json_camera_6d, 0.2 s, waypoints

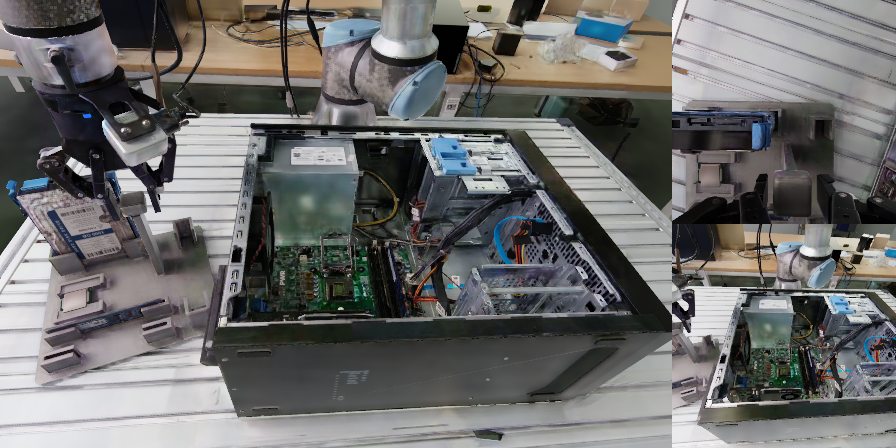R -258 -24 471, -6 71 70, 92 -24 32, 44. Camera 468, 6 -70 -71
{"arm": {"position": [-0.258, -0.024, 0.471], "rotation": [-0.394, -0.666, 0.633, 0.917, -0.238, 0.321], "gripper": 0.044}}

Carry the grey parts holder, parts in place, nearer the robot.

{"arm": {"position": [-0.258, -0.024, 0.471], "rotation": [-0.397, -0.665, 0.633, 0.915, -0.238, 0.324], "gripper": 0.003}}
